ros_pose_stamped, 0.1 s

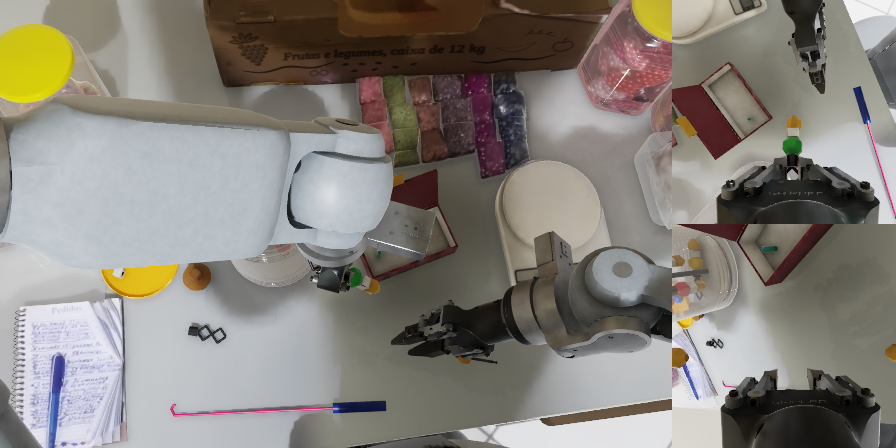R 222 -63 74, 4 68 -73, -41 -66 -63, 32. L 305 7 192, 2 -6 -100, -90 43 -4, 12. Camera 100 53 980, 32 -6 -95, -17 -99 0
right_pose: {position: {x: 0.2218, y: -0.0635, z: 0.0745}, orientation: {x: -0.908, y: 0.201, z: 0.059, w: 0.362}}
right_gripper: {position: 0.0324}
left_pose: {position: {x: 0.3050, y: 0.0066, z: 0.1924}, orientation: {x: 0.532, y: -0.846, z: 0.030, w: 0.010}}
left_gripper: {position: 0.0121}

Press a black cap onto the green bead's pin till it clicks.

right_pose: {position: {x: 0.2196, y: -0.0700, z: 0.0758}, orientation: {x: -0.906, y: 0.248, z: 0.078, w: 0.336}}
right_gripper: {position: 0.0329}
left_pose: {position: {x: 0.3051, y: 0.0039, z: 0.1931}, orientation: {x: 0.579, y: -0.814, z: 0.030, w: 0.019}}
left_gripper: {position: 0.0000}
